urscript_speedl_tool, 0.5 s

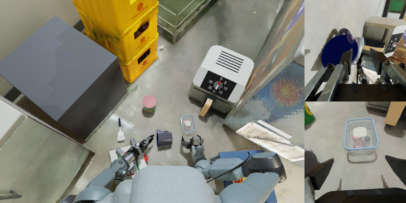R 238 1384 310, -10 63 77, 99 4 10, 101. L -9 1337 287, 65 36 67, 14 -92 36, 35. Camera 1449, -1 93 37, 100 1 0

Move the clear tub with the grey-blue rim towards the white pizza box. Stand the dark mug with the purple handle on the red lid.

speedl(in_tool([-0.023, 0.005, 0.019, -0.05, 0.02, -0.02]), a=5) # right
rq_move(0) # right
speedl(in_tool([-0.024, -0.017, -0.006, -0.03, -0.07, -0.07]), a=5) # left
rq_move(167) # left
